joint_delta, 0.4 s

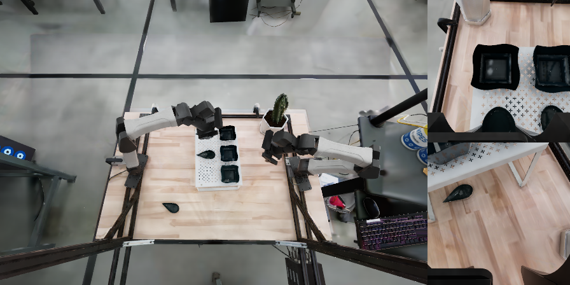R joints -31 55 45 -48 0 0, 69 -267 137, 17 50 -85, 94 -33 0, 72. L joints 34 107 105 -57 7 15, 154 62 208, 8 -52 -85, -99 -10 -4, 46. Camera -252 24 1051, 39 0 -92, 2 -100 0

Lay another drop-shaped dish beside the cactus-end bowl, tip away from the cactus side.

R499500500500500500501 L503505487507507506488
